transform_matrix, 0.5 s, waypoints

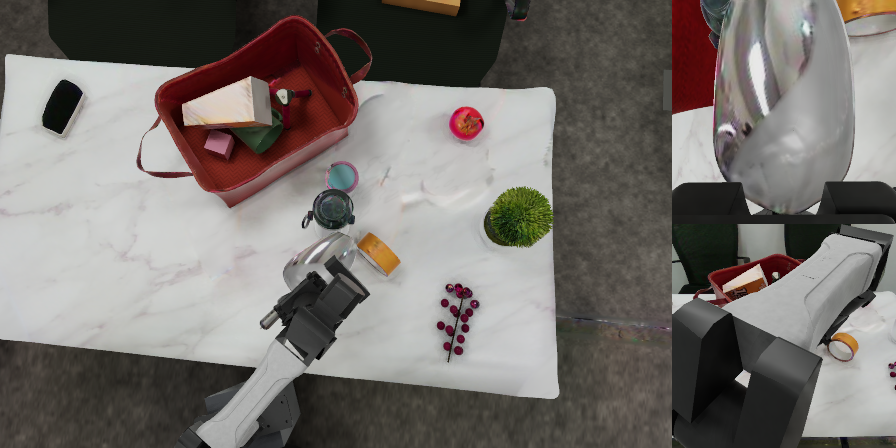R 204 -154 214, 47 7 -88, -77 -46 -45, 15. Camera 109 -229 1534, 16 -4 -99, -25 -97 0
matrix: 0.437 -0.766 0.472 0.204 -0.884 -0.463 0.067 -0.154 0.167 -0.446 -0.879 0.214; gripper: 0.015

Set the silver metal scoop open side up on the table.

matrix: 0.595 -0.626 0.504 0.245 -0.780 -0.602 0.173 -0.004 0.195 -0.496 -0.846 0.148; gripper: 0.000
